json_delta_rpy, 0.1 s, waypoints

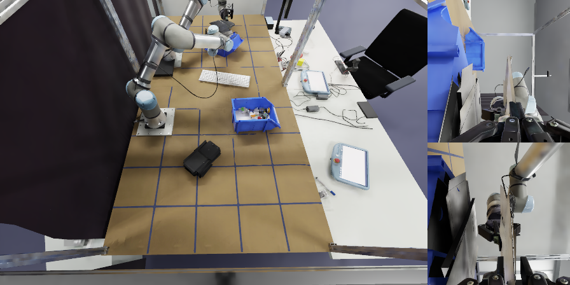R 473 427 226, 17 98 0, 0 0 100, 20. L 556 613 214, 15 -99 8, 3 8 100, 1. Camera 421 -1131 1018, 0 49 -87, 100 -1 -1

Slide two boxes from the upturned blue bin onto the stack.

{"right": {"position": {"x": -0.1, "y": 1.4, "z": 0.4}, "rotation": {"roll": -0.1, "pitch": -0.3, "yaw": -0.1}, "grip": 0.01}, "left": {"position": {"x": -0.4, "y": 0.2, "z": -1.0}, "rotation": {"roll": 0.6, "pitch": -0.1, "yaw": -0.1}, "grip": 0.00}}
